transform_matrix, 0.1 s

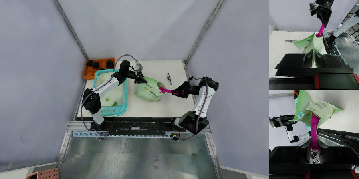R 197 -267 281, 42 71 -57, -31 -48 -82, 20. L 296 -70 285, -15 -98 -13, -98 14 13, 10. Camera -162 -7 970, 49 3 -87, 2 -100 -3
right matrix: 0.853 -0.307 0.422 0.197 -0.522 -0.478 0.706 -0.267 -0.015 -0.823 -0.568 0.281; gripper: 0.020
left matrix: 0.107 -0.983 -0.152 0.296 -0.148 0.135 -0.980 -0.070 0.983 0.127 -0.131 0.285; gripper: 0.010

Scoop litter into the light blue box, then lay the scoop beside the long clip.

right matrix: 0.720 -0.297 0.627 0.183 -0.690 -0.408 0.598 -0.262 0.079 -0.863 -0.499 0.322; gripper: 0.000
left matrix: 0.110 -0.987 -0.116 0.306 -0.159 0.097 -0.982 -0.066 0.981 0.127 -0.146 0.278; gripper: 0.000
